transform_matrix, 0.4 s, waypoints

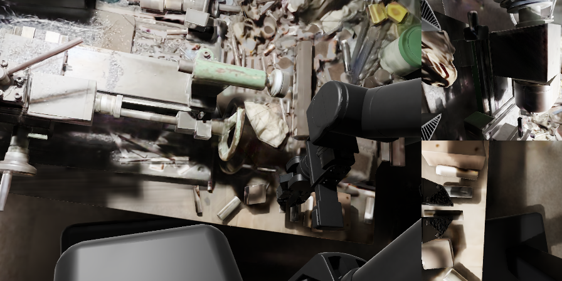R 169 -320 50, -35 -1 -94, 12 99 -6, 16. L 259 436 240, 74 -32 -59, -39 -92 1, 108. Camera 160 1 858, 18 -19 -97, -4 -98 18
right matrix: -0.930 0.116 -0.349 0.169 0.129 0.992 -0.013 -0.320 0.345 -0.057 -0.937 0.050; gripper: 0.016
left matrix: 0.547 -0.386 0.743 0.259 -0.217 -0.922 -0.320 0.436 0.809 0.014 -0.588 0.240; gripper: 0.108

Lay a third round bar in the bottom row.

right matrix: -0.930 0.113 -0.348 0.157 0.127 0.992 -0.016 -0.325 0.344 -0.059 -0.937 0.038; gripper: 0.000
